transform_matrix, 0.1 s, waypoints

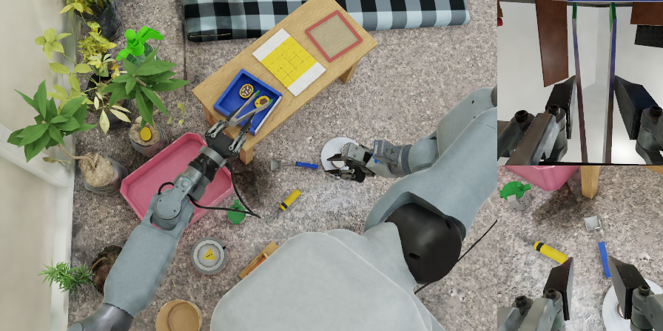R 203 -353 190, 52 37 -77, 58 -82 -1, 32. L 416 -252 333, 23 -97 0, 97 23 -1, 32. Camera 96 18 1436, 19 -16 -97, -65 -76 0
right matrix: 0.631 0.575 0.520 0.203 0.440 -0.818 0.371 -0.353 0.639 -0.005 -0.769 0.190; gripper: 0.032
left matrix: -0.011 0.973 0.231 0.416 0.001 0.231 -0.973 -0.252 -1.000 -0.011 -0.004 0.333; gripper: 0.032

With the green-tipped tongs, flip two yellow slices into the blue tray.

right matrix: 0.634 0.563 0.529 0.203 0.432 -0.826 0.361 -0.352 0.641 0.000 -0.768 0.190
left matrix: -0.010 0.970 0.242 0.417 0.001 0.242 -0.970 -0.250 -1.000 -0.010 -0.003 0.335; gripper: 0.030
